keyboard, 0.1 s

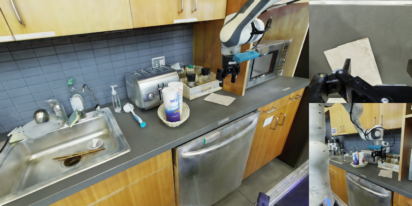R 374 318 794, 1 100 0, -90 1 -44, 87. Camera 450, -5 44 90, 99 10 0

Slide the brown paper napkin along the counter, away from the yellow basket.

esc
